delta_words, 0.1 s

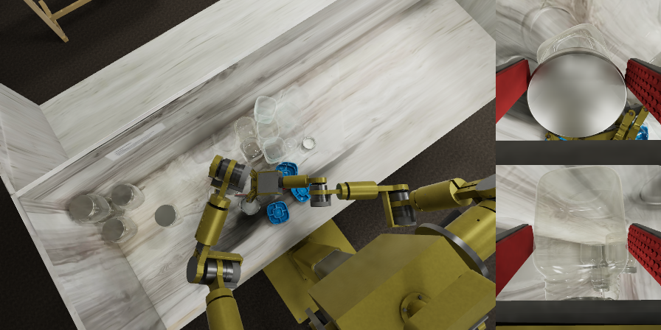R -48 1193 175, -86 51 2, -3 -1 -100, 80. L -90 1119 178, 0 100 3, 33 -3 94, 80. Camera 1257, 0 98 22, 100 0 0

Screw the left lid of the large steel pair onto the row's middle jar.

R right 0 tipaway 0 close 13 L left 13 down 5 away 4 tipaway 0 close 13
